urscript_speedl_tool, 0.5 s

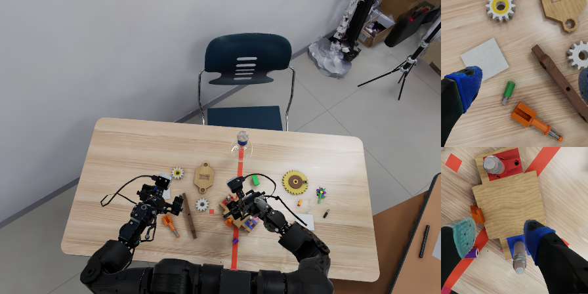R 77 1131 318, -19 95 25, 85 3 52, 39. L -174 1097 351, 23 78 59, 93 0 -37, 80. Camera 1249, 1 90 44, 100 -1 0

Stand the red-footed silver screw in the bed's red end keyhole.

speedl(in_tool([-0.121, 0.045, -0.052, 0.47, 0.24, -1.14]), a=5) # right
rq_move(146) # right
speedl(in_tool([0.000, -0.001, 0.000, 0.00, -0.01, 0.00]), a=5) # left
rq_move(37) # left
